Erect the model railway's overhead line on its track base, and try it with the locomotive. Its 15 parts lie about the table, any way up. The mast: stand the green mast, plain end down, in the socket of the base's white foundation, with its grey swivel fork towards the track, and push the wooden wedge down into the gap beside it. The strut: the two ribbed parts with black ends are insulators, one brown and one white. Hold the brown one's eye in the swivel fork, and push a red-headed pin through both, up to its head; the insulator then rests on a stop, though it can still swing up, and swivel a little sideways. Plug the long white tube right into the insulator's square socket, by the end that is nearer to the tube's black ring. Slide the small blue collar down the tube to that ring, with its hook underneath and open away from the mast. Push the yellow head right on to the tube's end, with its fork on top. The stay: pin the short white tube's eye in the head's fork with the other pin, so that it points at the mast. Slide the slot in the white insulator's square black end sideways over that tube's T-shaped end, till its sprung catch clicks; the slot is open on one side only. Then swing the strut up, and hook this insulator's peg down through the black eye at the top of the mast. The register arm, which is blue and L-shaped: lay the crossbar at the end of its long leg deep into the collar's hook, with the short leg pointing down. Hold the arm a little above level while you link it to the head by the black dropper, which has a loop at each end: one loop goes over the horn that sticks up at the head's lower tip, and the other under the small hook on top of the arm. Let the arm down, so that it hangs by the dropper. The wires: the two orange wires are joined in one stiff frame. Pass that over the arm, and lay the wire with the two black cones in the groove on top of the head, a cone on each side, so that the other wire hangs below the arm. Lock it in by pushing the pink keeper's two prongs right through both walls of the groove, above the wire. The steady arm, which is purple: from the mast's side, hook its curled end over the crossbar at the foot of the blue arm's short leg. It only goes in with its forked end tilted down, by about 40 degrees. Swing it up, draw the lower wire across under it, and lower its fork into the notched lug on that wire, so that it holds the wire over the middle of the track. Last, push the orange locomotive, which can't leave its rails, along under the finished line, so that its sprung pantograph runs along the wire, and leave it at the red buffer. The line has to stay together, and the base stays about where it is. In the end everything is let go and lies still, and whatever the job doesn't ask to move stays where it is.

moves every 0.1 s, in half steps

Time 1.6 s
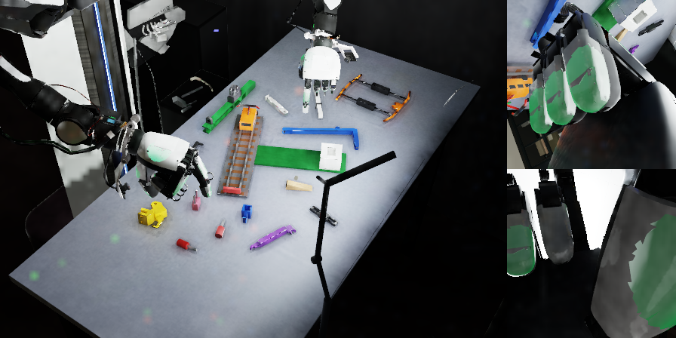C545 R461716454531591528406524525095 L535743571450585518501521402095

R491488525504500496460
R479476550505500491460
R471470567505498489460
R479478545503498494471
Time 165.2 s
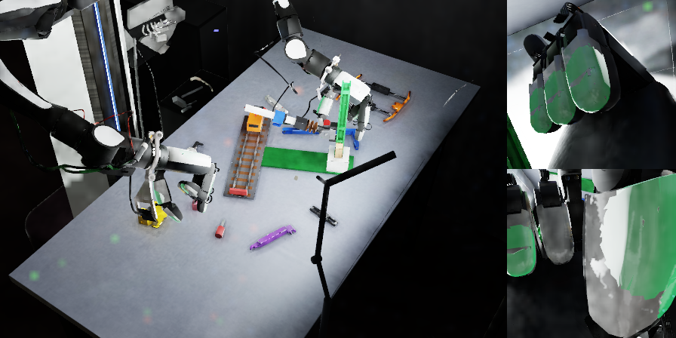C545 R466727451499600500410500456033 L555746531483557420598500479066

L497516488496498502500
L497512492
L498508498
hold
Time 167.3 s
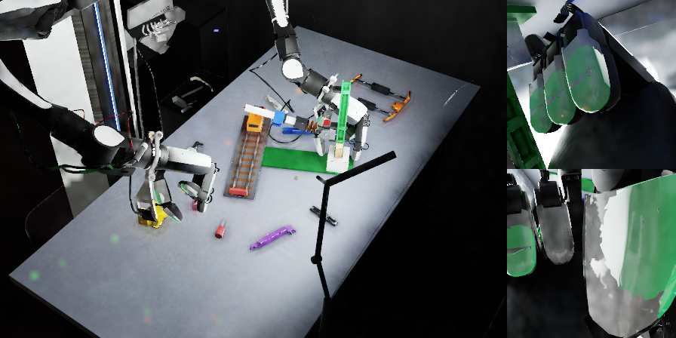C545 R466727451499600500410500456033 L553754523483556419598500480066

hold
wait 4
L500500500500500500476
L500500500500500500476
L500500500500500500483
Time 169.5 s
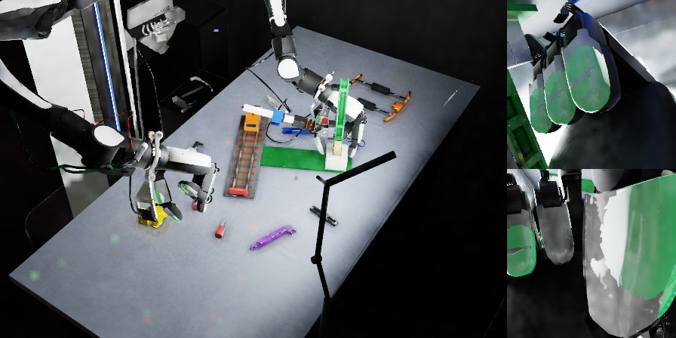C545 R466727451499600500410500456033 L551754525487555418599499484052

L476502503502506502500
L474502501502506502500
L470502501500506504500
L472502499500508504500
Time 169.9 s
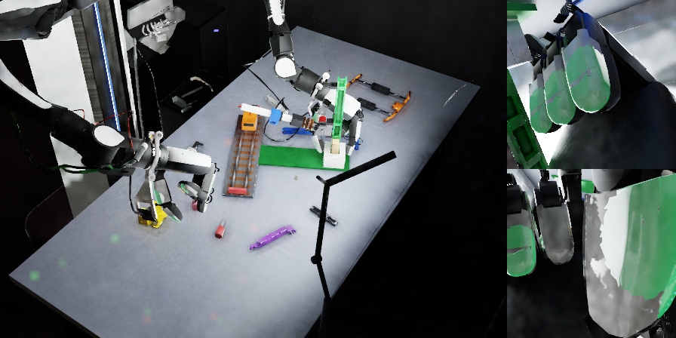C545 R466727451499600500410500456033 L550754527488556418599499484051

L479502492500508502500
L484500486500508502500
L484500486500508504500
L487500489500508502500
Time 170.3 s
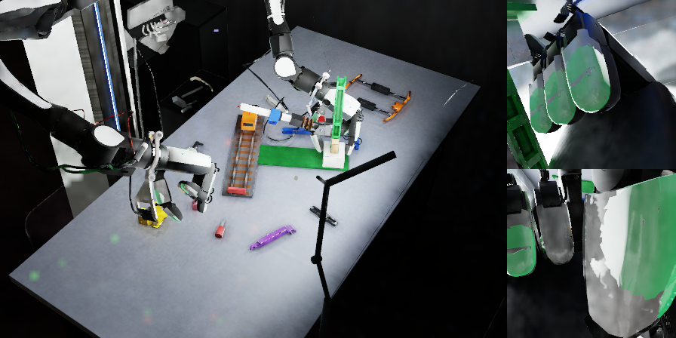C545 R466727451499600500410500456033 L550754527487556418599499484051

L487500489500506502500
L487500489500506502500
L487500489500506502500
L487500489500506502500
L489500491
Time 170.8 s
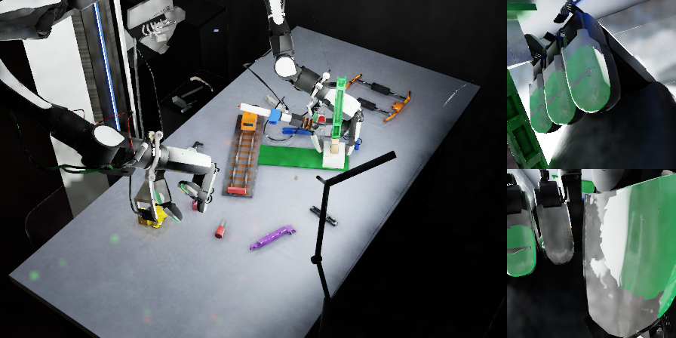C545 R466727451499600500410500456033 L550754526487556418599499483051

L489500491
L489500493
L491500495
L493500495
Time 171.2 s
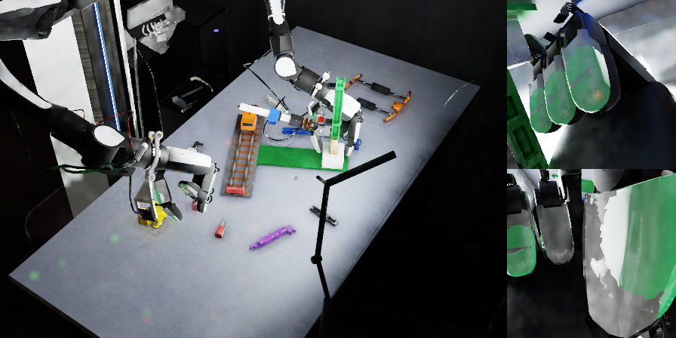C545 R466727451499600500410500456033 L549754526485557419598499482051

L494500497
L496500498
L496500498
hold
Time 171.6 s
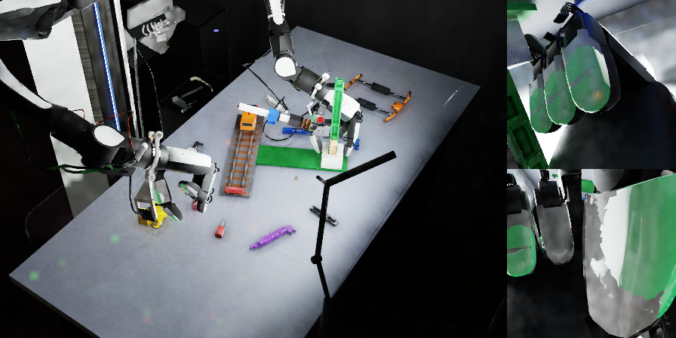C545 R466727451499600500410500456033 L549754526485557419598499481051

hold
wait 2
L500500500498500500525
L500500500498500500525
L500502502502500500517
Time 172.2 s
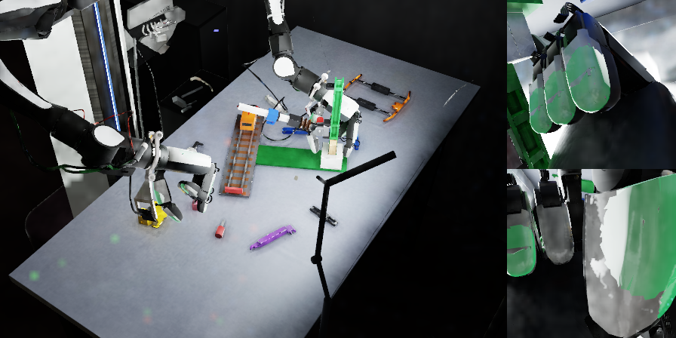C545 R466727451499600500410500456033 L548753524483555418598499480061

L507506507504498500511
L509504507502496500507
L509502507500498500506
L509502507500498500505
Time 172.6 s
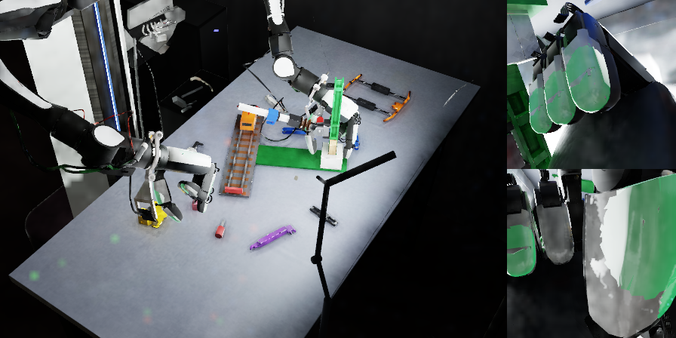C545 R466727451499600500410500456033 L547753524483555418598500480065

L509500507502498498505
L507500507
L507498505
L506498503
L504498504
hold
